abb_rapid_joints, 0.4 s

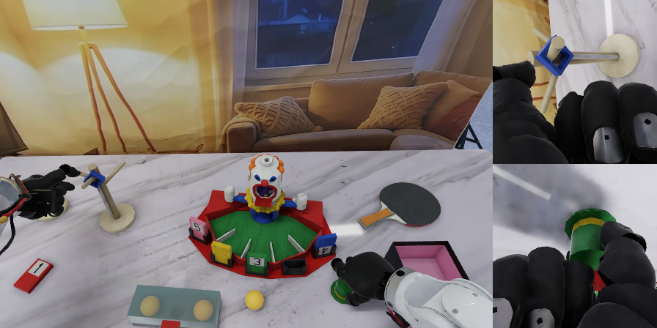R joints -98 -39 63 -103 -55 -3 13, 394 -222 29, 0 17 -99, -100 0 0, 35, tips -60 -106 192, -47 -152 202, -50 -116 104, -25 -109 113, -14 -106 107. L joints 81 -51 -90 -94 -39 57 13, 551 380 189, 79 -54 -29, 11 59 -80, 45, tips -30 110 212, -14 156 214, -23 116 122, -2 109 119, 11 106 111. Camera 82 -8 695, 72 1 -69, 0 -100 -1
T_ROB_R: MoveAbsJ [-98.1,-39.2,62.9,-102.6,-55.1,-3.4,12.7], vmax, fine, tool0;
T_ROB_R: g_MoveTo 34.8;
T_ROB_R: Set_thumb [-59.6,-105.8,191.9];
T_ROB_R: Set_index [-47.4,-151.9,202.4];
T_ROB_R: Set_middle [-49.8,-115.8,103.5];
T_ROB_R: Set_ring [-25.5,-108.7,112.8];
T_ROB_R: Set_little [-14.1,-106.3,107.3];
T_ROB_L: MoveAbsJ [81.5,-50.7,-89.7,-94.1,-38.7,57.4,13.2], vmax, fine, tool0;
T_ROB_L: g_MoveTo 44.5;
T_ROB_L: Set_thumb [-30.3,110.2,211.7];
T_ROB_L: Set_index [-14.2,156.1,213.7];
T_ROB_L: Set_middle [-23.3,116.3,121.7];
T_ROB_L: Set_ring [-2.4,109.3,119.1];
T_ROB_L: Set_little [11.2,106.0,111.2];

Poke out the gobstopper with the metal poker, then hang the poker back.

T_ROB_R: g_MoveTo 26.2;
T_ROB_R: Set_thumb [-59.6,-106.0,191.9];
T_ROB_L: MoveAbsJ [76.4,-53.6,-83.3,-90.2,-39.5,56.1,18.0], vmax, fine, tool0;
T_ROB_L: g_MoveTo 43.4;
T_ROB_L: Set_thumb [-30.3,110.1,211.8];
